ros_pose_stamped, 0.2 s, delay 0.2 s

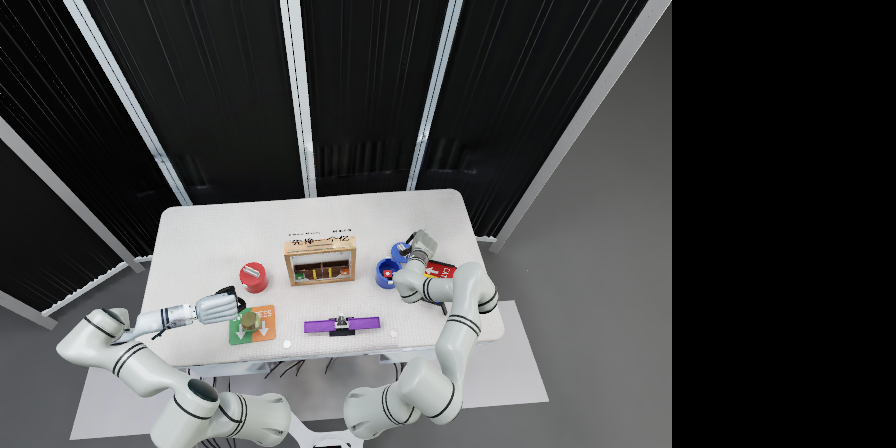R 520 -306 95, 43 60 -67, 80 -61 -4, 35, tips -17 94 113, -33 124 135, -29 87 77, -41 86 60, -60 81 54. L 346 249 164, 52 -10 -85, -20 -98 0, 19, tips 15 96 108, 41 112 136, 36 84 80, 49 85 63, 64 81 53. Camera -121 -46 1233, 55 -2 -83, -6 -100 -1
right_pose: {position: {x: 0.5204, y: -0.3057, z: 0.0949}, orientation: {x: -0.823, y: -0.400, z: -0.354, w: 0.193}}
right_gripper: {position: 0.0346}
right_thumb: {thumb_x: -0.0171, thumb_y: 0.0943, thumb_z: 0.1132}
right_index: {index_x: -0.0326, index_y: 0.1238, index_z: 0.1349}
right_middle: {middle_x: -0.0286, middle_y: 0.0868, middle_z: 0.0774}
right_ring: {ring_x: -0.0409, ring_y: 0.0859, ring_z: 0.0600}
right_little: {little_x: -0.0598, little_y: 0.0807, little_z: 0.0544}
left_pose: {position: {x: 0.3456, y: 0.2492, z: 0.1641}, orientation: {x: 0.957, y: -0.095, z: 0.272, w: 0.025}}
left_gripper: {position: 0.0187}
left_thumb: {thumb_x: 0.0155, thumb_y: 0.0957, thumb_z: 0.1082}
left_index: {index_x: 0.0410, index_y: 0.1124, index_z: 0.1363}
left_middle: {middle_x: 0.0355, middle_y: 0.0842, middle_z: 0.0804}
left_ring: {ring_x: 0.0485, ring_y: 0.0853, ring_z: 0.0633}
left_little: {little_x: 0.0643, little_y: 0.0812, little_z: 0.0534}

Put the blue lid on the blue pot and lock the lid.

right_pose: {position: {x: 0.5341, y: -0.3120, z: 0.0752}, orientation: {x: -0.863, y: -0.264, z: -0.396, w: 0.169}}
right_gripper: {position: 0.0321}
right_little: {little_x: -0.0599, little_y: 0.0807, little_z: 0.0545}
left_pose: {position: {x: 0.3457, y: 0.2490, z: 0.1642}, orientation: {x: 0.957, y: -0.095, z: 0.272, w: 0.026}}
left_gripper: {position: 0.0238}
left_thumb: {thumb_x: 0.0153, thumb_y: 0.0959, thumb_z: 0.1078}
left_index: {index_x: 0.0410, index_y: 0.1119, index_z: 0.1361}
left_little: {little_x: 0.0642, little_y: 0.0812, little_z: 0.0533}
